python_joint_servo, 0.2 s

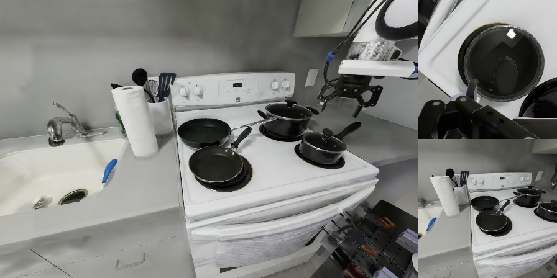R joints -11 -27 3 -143 1 116 52, 398 -57 193, 1 0 -100, 88 47 1, 89. Camera 190 575 404, 75 -40 -53, -48 -88 -2
arm.servo_j([-0.199, -0.477, 0.057, -2.494, 0.012, 2.032, 0.902])
arm.gripper.move(0.089)

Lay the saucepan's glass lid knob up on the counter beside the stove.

arm.servo_j([-0.200, -0.466, 0.055, -2.491, 0.013, 2.036, 0.896])
arm.gripper.move(0.087)
